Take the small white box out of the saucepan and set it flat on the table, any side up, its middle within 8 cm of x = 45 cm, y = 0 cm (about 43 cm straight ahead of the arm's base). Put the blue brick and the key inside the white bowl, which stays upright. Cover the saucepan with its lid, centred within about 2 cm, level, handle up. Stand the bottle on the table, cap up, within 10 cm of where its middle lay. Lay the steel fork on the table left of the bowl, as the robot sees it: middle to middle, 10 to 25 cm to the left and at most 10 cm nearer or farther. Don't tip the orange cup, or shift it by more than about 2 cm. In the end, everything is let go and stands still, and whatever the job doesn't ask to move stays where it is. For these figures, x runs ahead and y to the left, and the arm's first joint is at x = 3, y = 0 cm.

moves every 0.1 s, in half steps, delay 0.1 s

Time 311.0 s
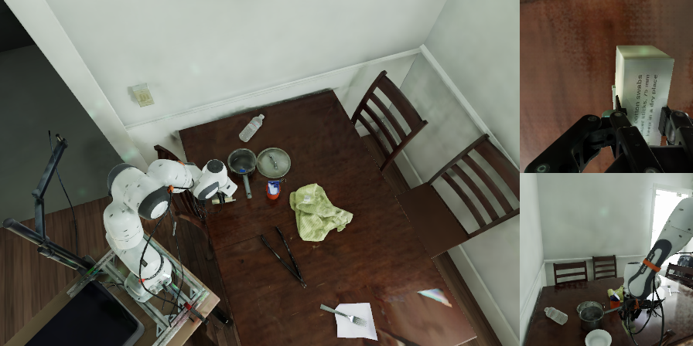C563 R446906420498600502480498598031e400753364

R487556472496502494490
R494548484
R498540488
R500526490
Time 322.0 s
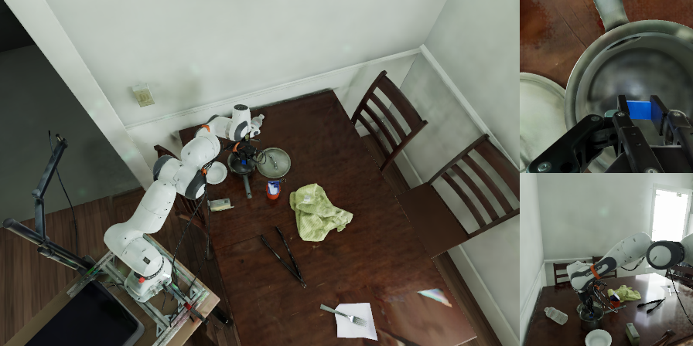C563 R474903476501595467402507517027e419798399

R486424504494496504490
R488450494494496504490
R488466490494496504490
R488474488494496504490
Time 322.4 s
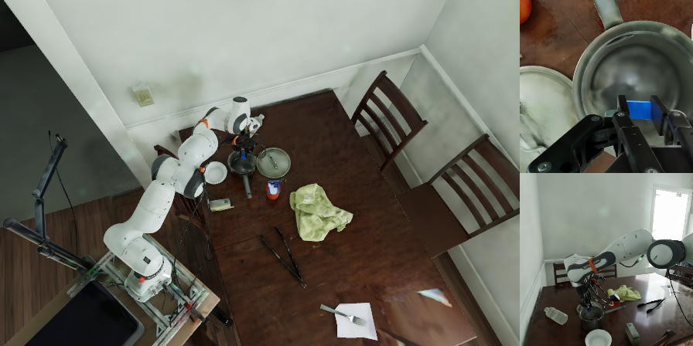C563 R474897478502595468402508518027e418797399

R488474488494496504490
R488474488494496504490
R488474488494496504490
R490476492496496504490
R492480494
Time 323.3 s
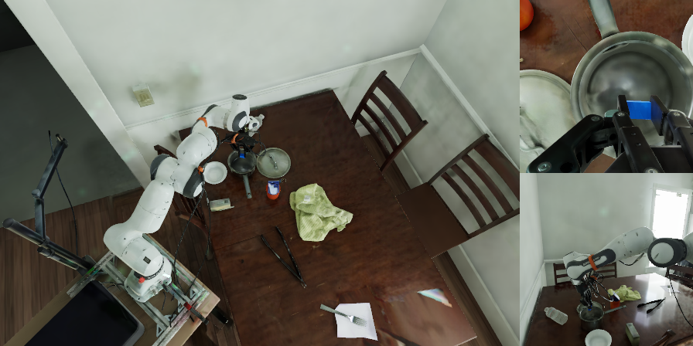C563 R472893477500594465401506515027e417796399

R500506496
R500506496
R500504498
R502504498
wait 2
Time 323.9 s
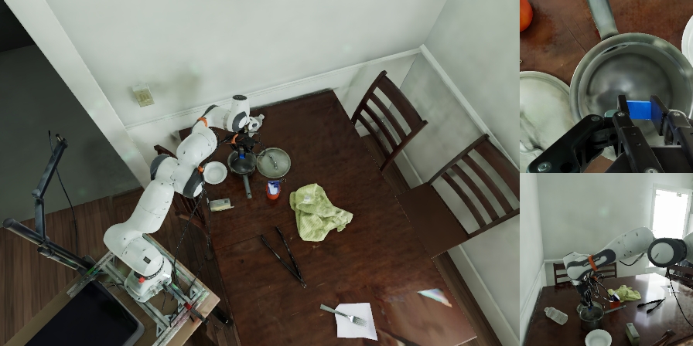C563 R472894476500594465401506515027e417796399

hold
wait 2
R482486494
R462470483500496498490
R413474460500492498490
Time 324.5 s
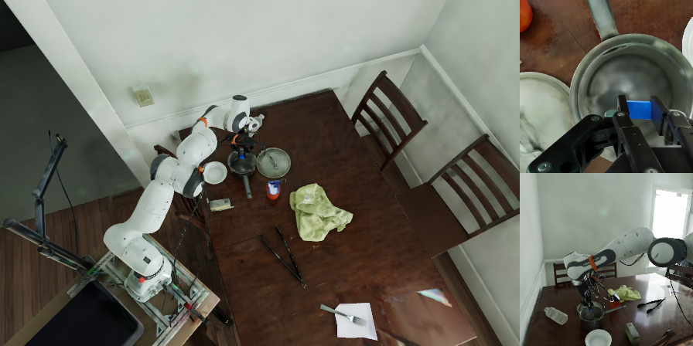C563 R471893476500594465401506515027e416793398

R373480438500490498490
R340506419500488498490
R328530403500488498490
R344562405500488498490
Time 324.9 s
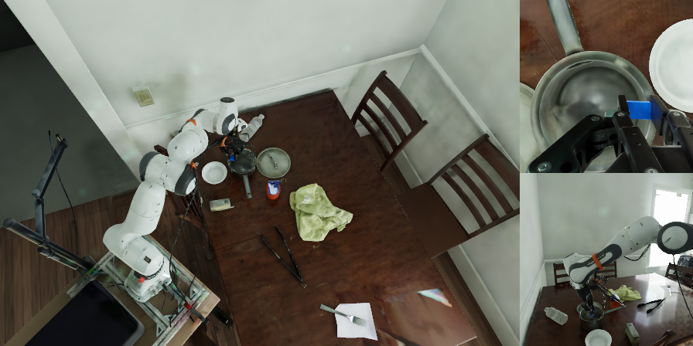C563 R453894470502594465400505509027e410781394

R368586410500488496490
R411594432500490496490
R443592453502492494490
R472574477502494494490
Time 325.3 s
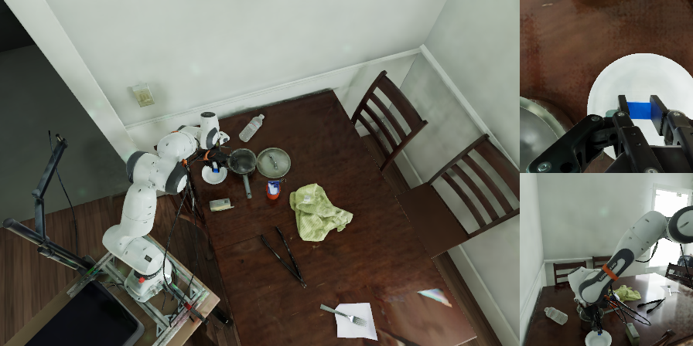C563 R435909458503593465400504504027e405773391

R490560494502496494490
R500548508
R504544516
R506532518
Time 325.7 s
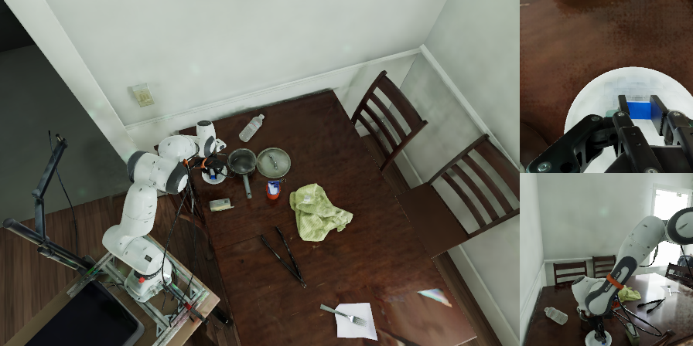C563 R433916455503594465400504502027e405775391

R506522518
R506514520
R506514518
R506514518
R506514518
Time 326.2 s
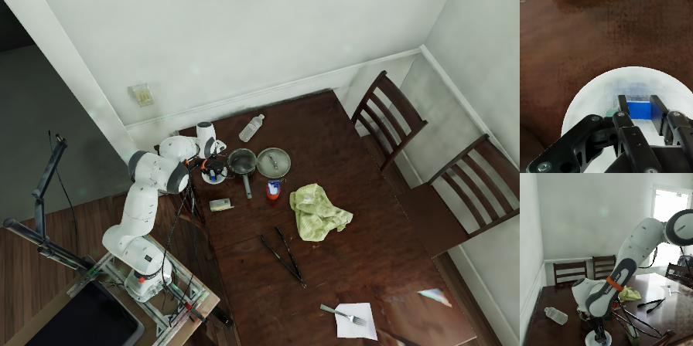C563 R433917455504594465400505502027e406775392

R506514518
R504514516
R504514514
R504514514
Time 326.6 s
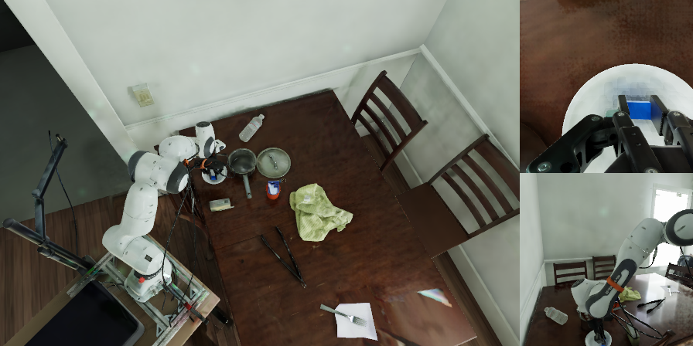C563 R433917455505594465400506502027e405776392

R504514514
R504514512
R502512510
R502512506
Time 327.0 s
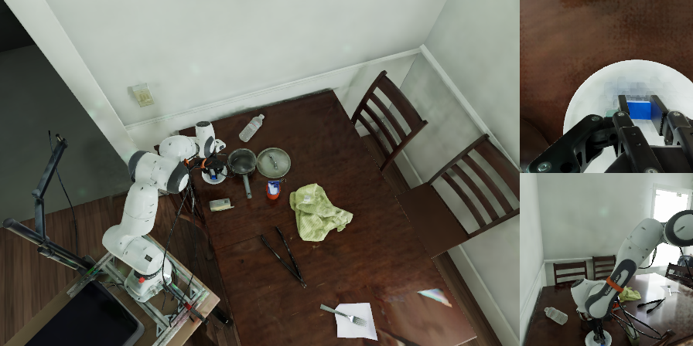C563 R434917457506594466400507502027e405776393

R500512504
R500512502
R500512500
R500510500
R500506500500500502514
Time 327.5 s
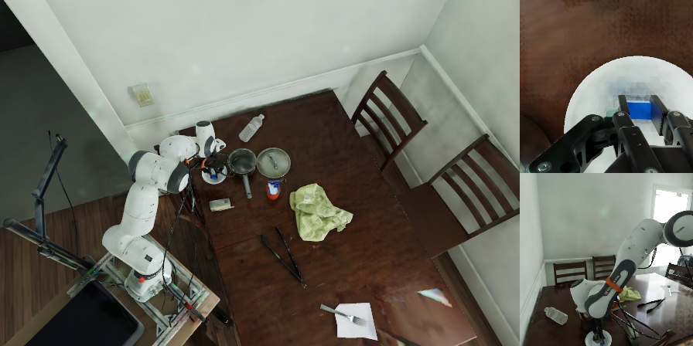C563 R434918457506594466400507502027e406777393

R500502500500500502510
R500502500500500502510
hold
R500464510
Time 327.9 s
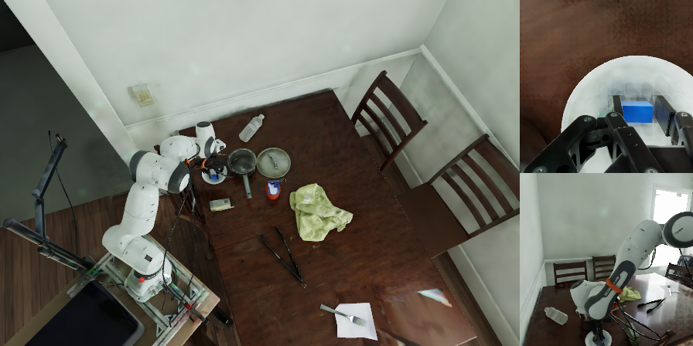C563 R433920457505594466400506502037e406777393

R500430520
R511386540512510498508
R519348550524520496508
R539352577538532493517
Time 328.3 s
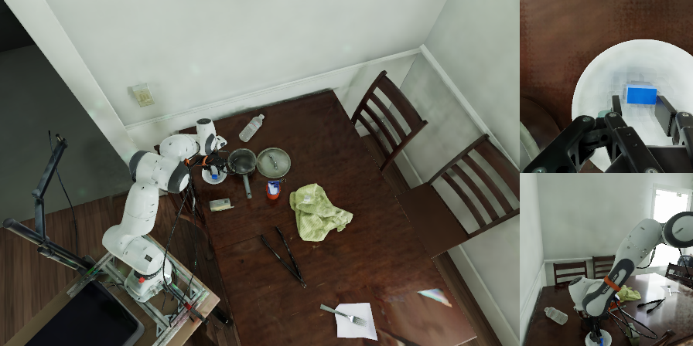C563 R436912464507596471401509505046e405775392

R560370601548538493511
R576414621552542493519
R584452634554544493511
R591484642550542493518
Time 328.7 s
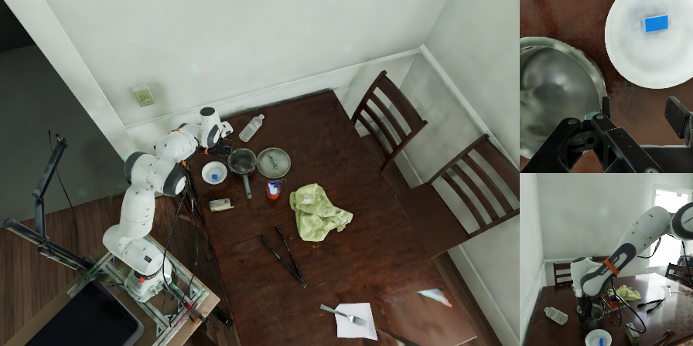C563 R448895482510599496404510527066e406772389

R591504652546538495509
R589516654542534495515
R589518656540532495508
R577516641534526495511
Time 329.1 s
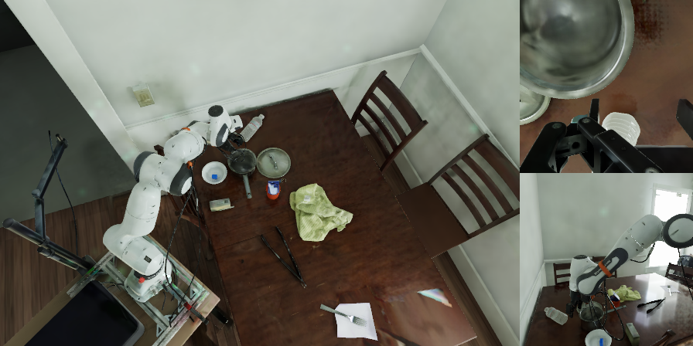C563 R462896503516597517412506546083e410781394

R566510625530522497500
R548502597522516498505
R537496575516512500500
R523490550510508500500
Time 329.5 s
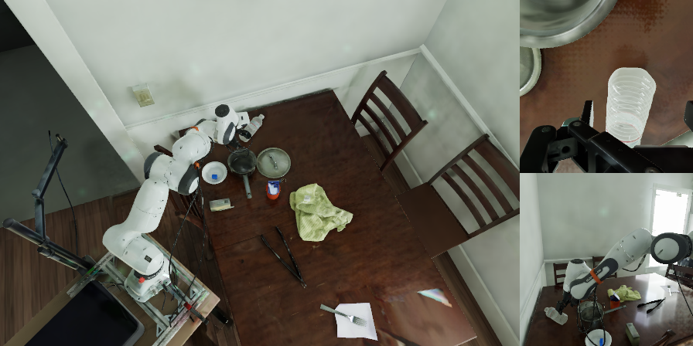C563 R471899517520594527416502555088e413793400

R513488532508506500500
R504486518
R500486512
R500484508
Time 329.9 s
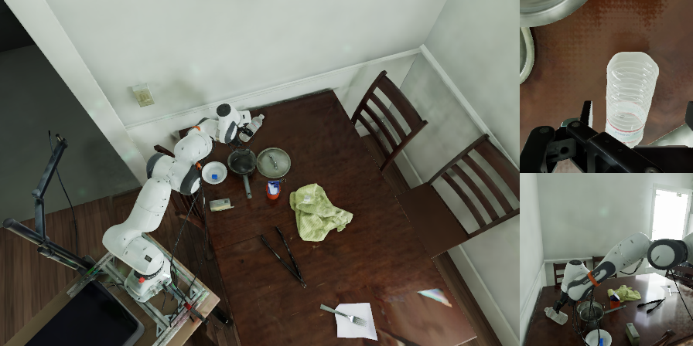C563 R472900520521593529417501556088e413796401

R500484508
R500488506
R500492502
R498496498
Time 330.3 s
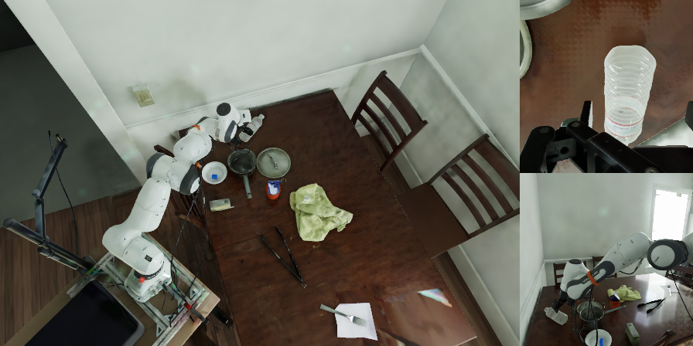C563 R472898521521593530418500557088e413796401

R498500496
R498500496
R498500496
R498500496
R498500496
R498500496
R498500496
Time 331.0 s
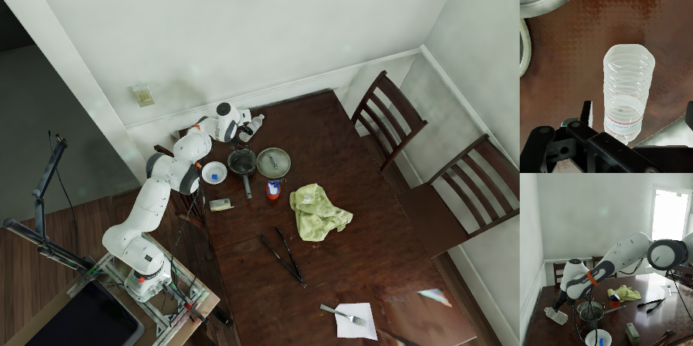C563 R472898521521593530418500557088e413796401

R498500496
R500500496
hold
hold
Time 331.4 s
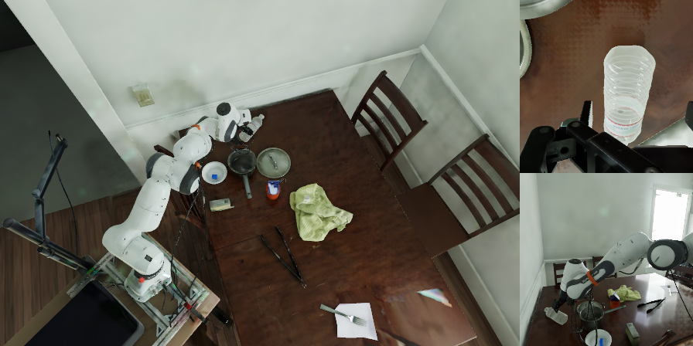C563 R472898521521593530418500557088e413797402

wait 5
R506524506500498502500
R514552516500496502500
R520580526
R529604537
R529604543
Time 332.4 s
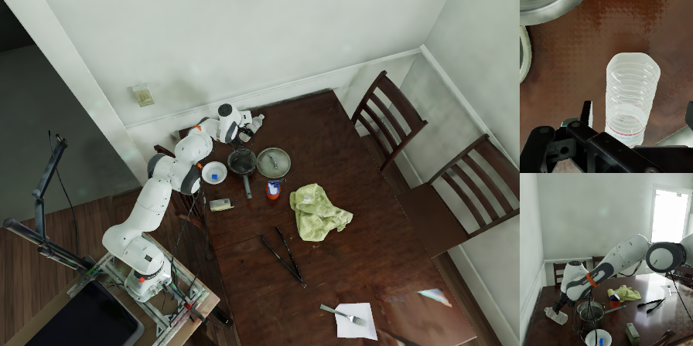C563 R473905521519594528417500555088e414802403

R527596546
R523574544
R519556540
R515534534
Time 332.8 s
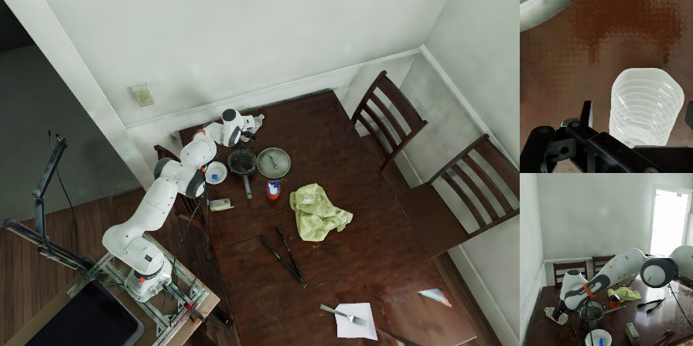C563 R476917524519594528417500555088e415815405

R511520528
R506510524
R504508518
R502508516502500500460
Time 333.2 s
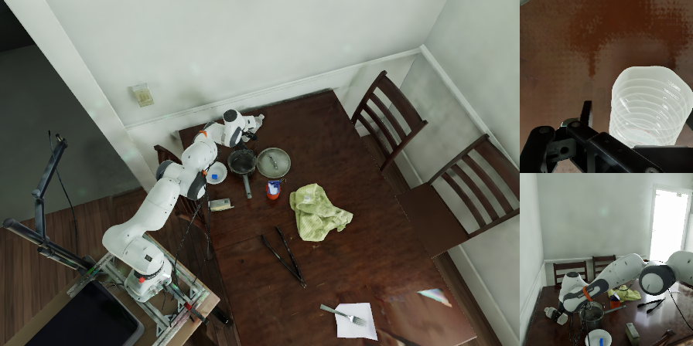C563 R477918526519594529417500555088e415821406

R502510514502500500460
R502508512504500500460
R502506510504500500460
R502502506502500500460
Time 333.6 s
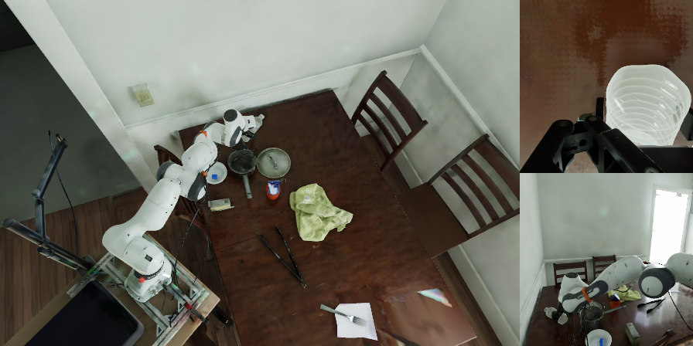C563 R477919527519594529417500555061e415823406

R502500504502500500460
R502500500500500500460
R500500498500500500460
R496484492
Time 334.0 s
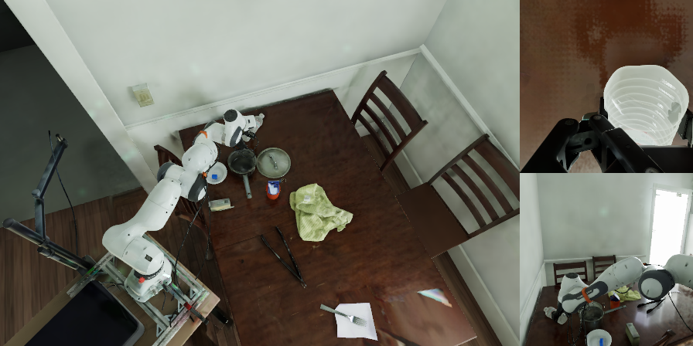C563 R477919528520593530417500555061e415824406

R492466486
R484452478
R477440470
R473444464
R473450460
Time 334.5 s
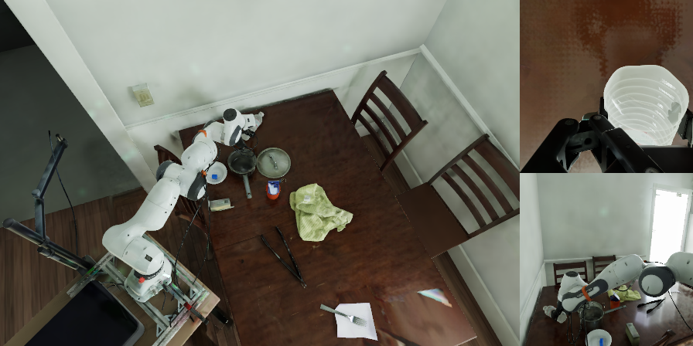C563 R476915528520593531416499555061e415819406

R479464462
R483476466
R489484470
R491486472
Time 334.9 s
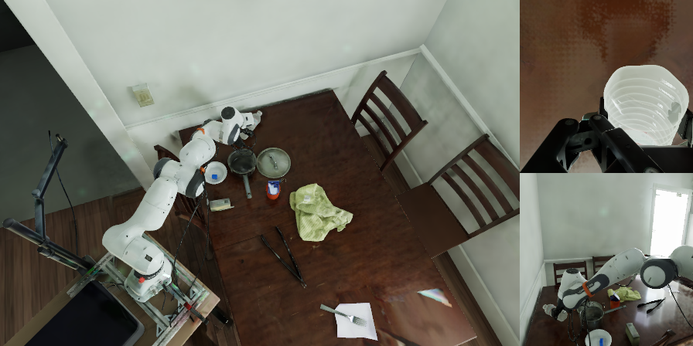C563 R474912526519593530416500554061e415813405

R494486476
R492490474
R489502472
R485516470494502502490
